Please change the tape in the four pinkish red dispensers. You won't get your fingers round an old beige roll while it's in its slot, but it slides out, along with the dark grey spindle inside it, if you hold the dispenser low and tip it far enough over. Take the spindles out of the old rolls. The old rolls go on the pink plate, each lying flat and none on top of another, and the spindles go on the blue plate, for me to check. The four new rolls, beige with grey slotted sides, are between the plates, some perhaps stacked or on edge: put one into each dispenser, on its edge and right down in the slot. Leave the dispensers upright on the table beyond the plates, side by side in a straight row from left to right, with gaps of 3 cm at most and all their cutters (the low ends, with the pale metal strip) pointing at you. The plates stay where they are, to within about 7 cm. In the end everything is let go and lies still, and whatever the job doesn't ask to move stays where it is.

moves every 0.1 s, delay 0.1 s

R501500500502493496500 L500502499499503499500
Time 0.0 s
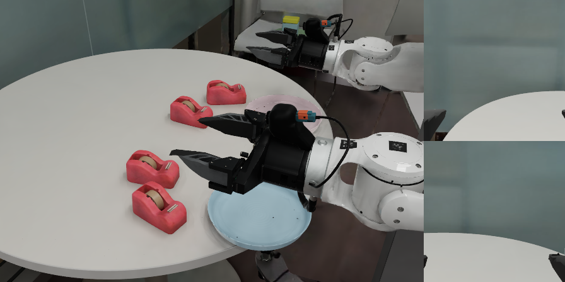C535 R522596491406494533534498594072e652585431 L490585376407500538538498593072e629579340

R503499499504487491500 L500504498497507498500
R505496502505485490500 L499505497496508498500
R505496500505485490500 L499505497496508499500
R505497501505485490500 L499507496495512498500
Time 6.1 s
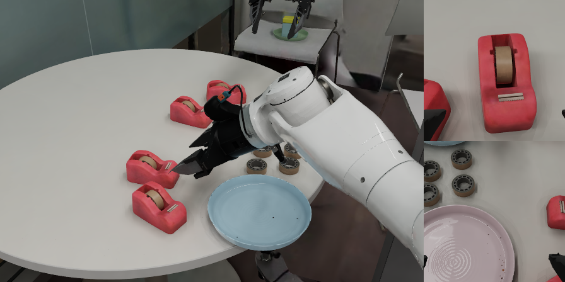C535 R534594490473575439408500540072e629547518 L484625415423558527534501594072e570587325

L502506506502494503500
L501504504502494503500
L502503503501497502500
L501503499
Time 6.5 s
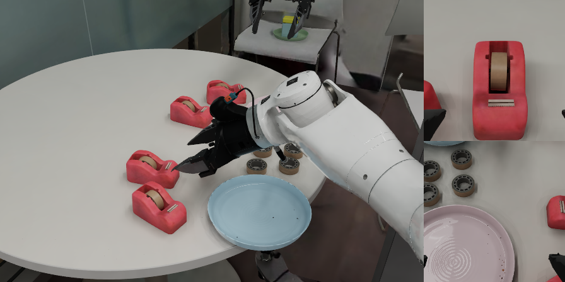C535 R534594490473575439408500540072e629547518 L484626417419554524528499596072e572590329

L501502498
L501501499
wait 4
L494511501
L490520502
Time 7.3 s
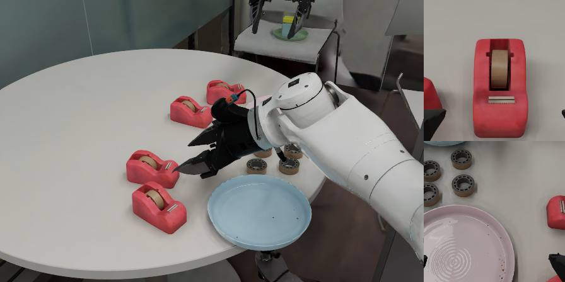C535 R534594490473575439408500540072e629547518 L483628417419554523527500596072e572590329

L492516501
L491512502
L489511504
L490510503
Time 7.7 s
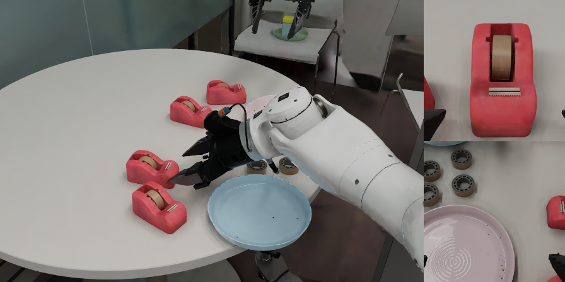C535 R534594490473575439408500540072e629547518 L480635418419554523527500596072e571590331

L494506502
L494505502
L493505503
L493504503
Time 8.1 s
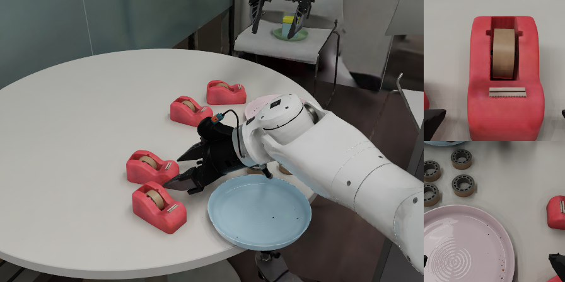C535 R534594490473575439408500540072e629547518 L477638418419554523527500596072e569591333

L494504502
L494504502
L494504502
L496502502
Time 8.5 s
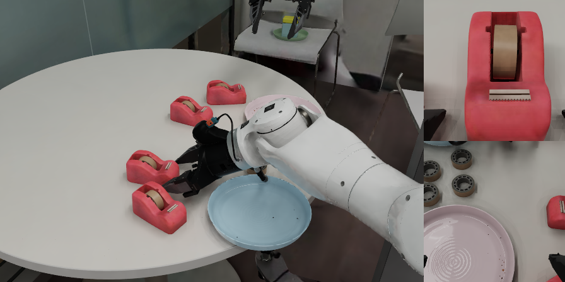C535 R534594490473575439408500540072e629547518 L475640419419554523527500596072e568591334

L498500502
L499499502
L499498501
L499499501
L499499501
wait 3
L499500500500500499460
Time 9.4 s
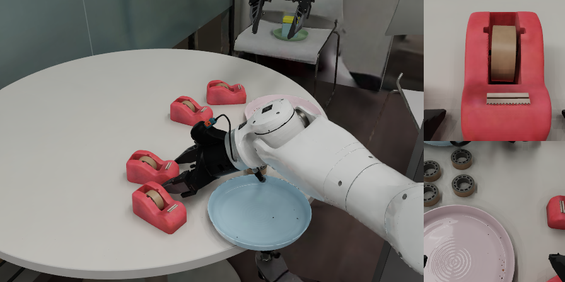C535 R534594490473575439408500540072e629547518 L475640419419554523527500596072e568591335

L500500500500500499460
L500499500500500500460
L500499500500500500460
L500499500500500500460
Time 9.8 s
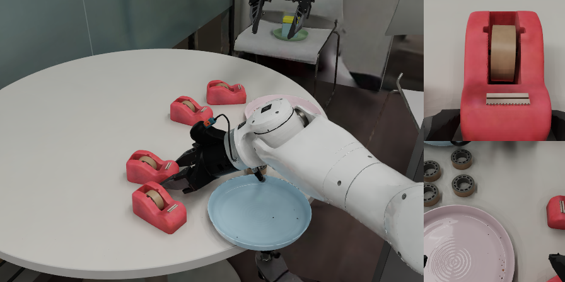C535 R534594490473575439408500540072e629547518 L475640419419555523527500596050e568591335

L500500500500500500460
L501484498498501501490
L503469497497501503490
L506472492493504508490
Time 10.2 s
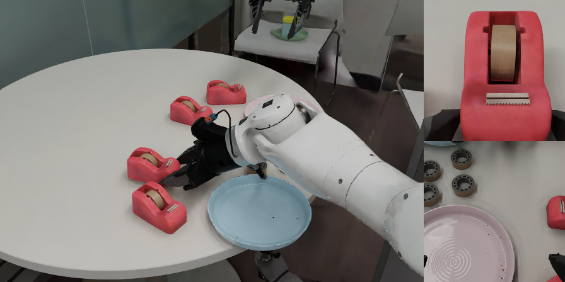C535 R534594490473575439408500540072e629547518 L475636419419554522528502596050e567590334

L511485488488506511490
L516496485486507511490
L518496486487509511490
L520497482488510511490
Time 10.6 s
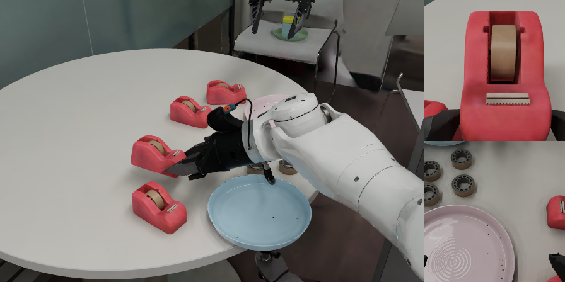C535 R534594490473575439408500540072e629547518 L480629413413543522535526590050e568586324

L521496480489511510490e507482467
L524497479491514509490
L525496477493515509490
L526496476493516508490
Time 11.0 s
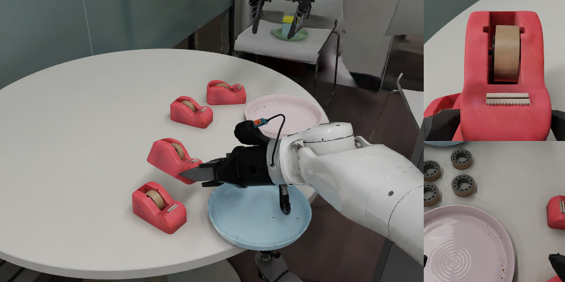C535 R534594490473575439408500540072e629547518 L489626404412533534546543578050e569576310

L526496477494517507490
L525496477495517507490
L524497477495517507490
L515500486497510503490
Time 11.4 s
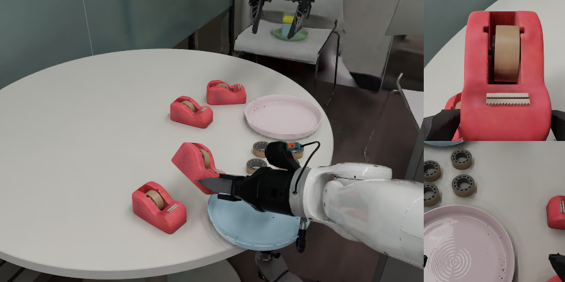C535 R534594490473575439408500540072e629547518 L499623395420525554558554561050e568561297

L512500488498508502490
L514497488499511504490
L514500485497510504490
L508502490498506502490
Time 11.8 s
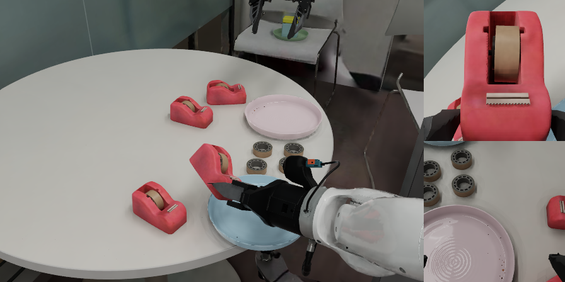C535 R534594490473575439408500540072e629547518 L504622391425523562562558553050e566552293

L507501492499505501490
L507499492499506502490
L507500492498505502490
L505501493499504502490
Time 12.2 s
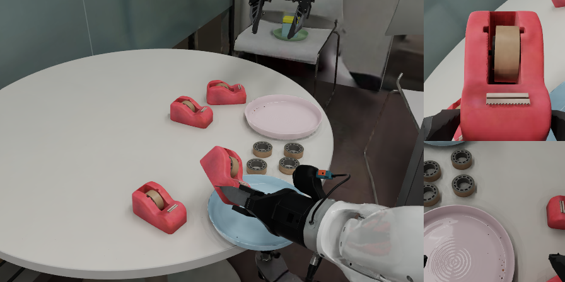C535 R534594490473575439408500540072e629547518 L507622388430522568565560547050e566547291

L505501493499504501490
L505501492499504501490
L506500494499505502490
L504501495499503501490
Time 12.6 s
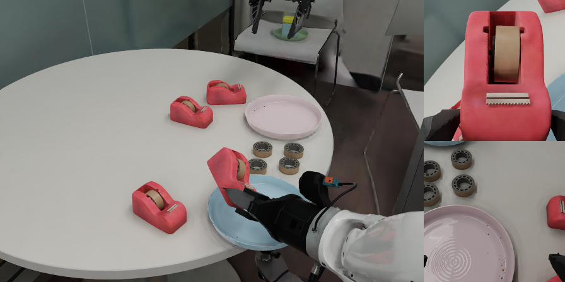C535 R534594490473575439408500540072e629547518 L509621386435520573566562541050e565544290

L501501496486505515490
L500501498473509530490
L499500499470509534490
L499499499471509534490
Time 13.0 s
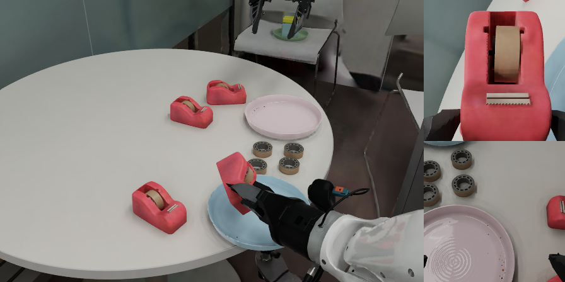C535 R534594490473575439408500540072e629547518 L510622385436522574541591509050e565543290

L499498500471509534490
L499499500470509534490
L499499500471510534490
L500499500471510533490e504502499
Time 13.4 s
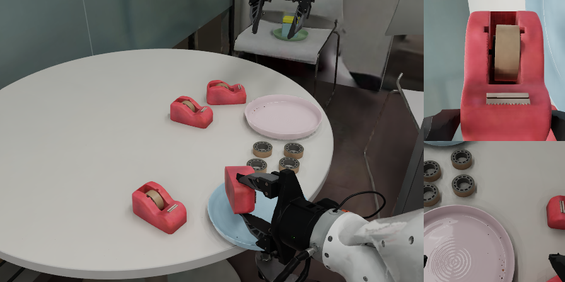C535 R534594490473575439408500540072e629547518 L510622385436521574488593464050e565543290

L499500498470509534490e504502499
L498499498471508534490
L499500500484504519490
L498500500497501504490
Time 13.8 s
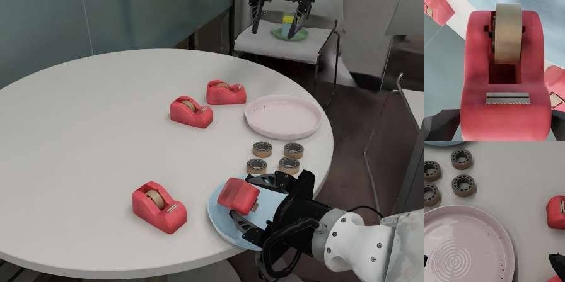C535 R534594490473575439408500540072e629547518 L510622385436521573449560438050e565544290

hold
hold
hold
hold
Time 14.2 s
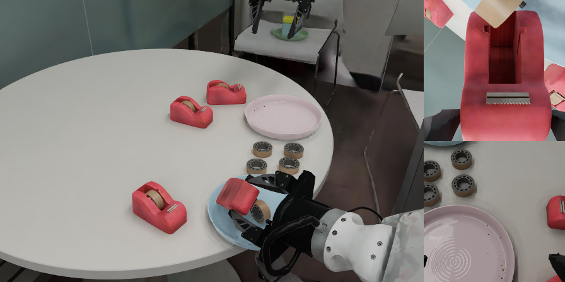C535 R534594490473575439408500540072e629547518 L510622385436521574449560439050e565543290

hold
L498491498504498496490
L497483497508497491490
L499472500506499493490
L500466501504499496490
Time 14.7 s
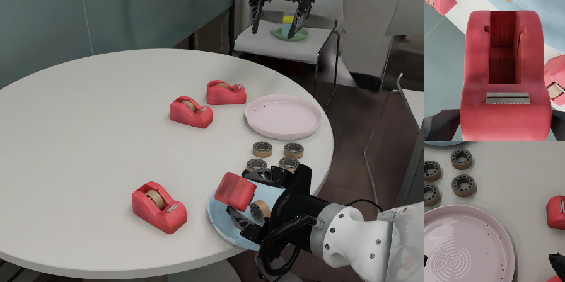C535 R534594490473575439408500540072e629547518 L508616383435522573456568441050e564538289

L502477502518495481490
L503493503532491465490
L502499501536489459490
L500498500537488459490
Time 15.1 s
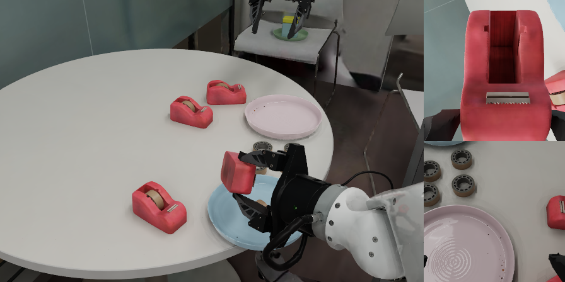C535 R534594490473575439408500540072e629547518 L509611384436522574499596471050e562532289

L500498501535489461490
L501499501535489461490
L500499500535489461490
L500500500534489461490
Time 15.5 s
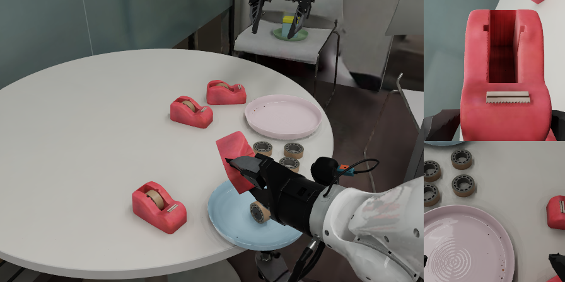C535 R534594490473575439408500540072e629547518 L508610384436521574556579526050e562533289

L497504513521489473490
L493506527508489484490
L493503537506489486490
L492502537506489487490
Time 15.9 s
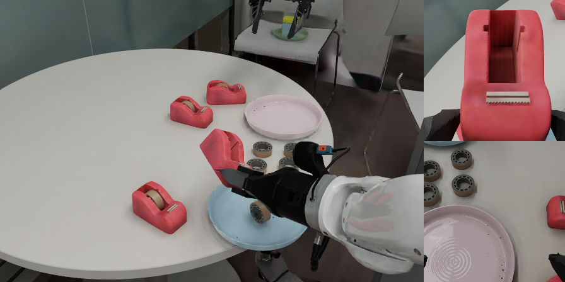C535 R534594490473575439408500540072e629547518 L506614391430529566569551551050e564541290

L492502536507489488490e515549512
L491502536507488488490e517553517
L491503533507487488490
L491502535507487489490
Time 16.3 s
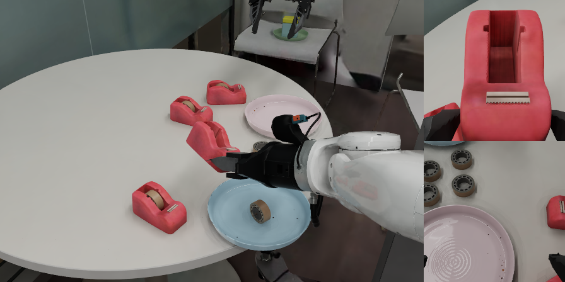C535 R534594490473575439408500540072e629547518 L502617405426538555567533567050e569561298

L490503535507486490490
L490504534507486490490
L491506533507486490490
L490507533507486490490
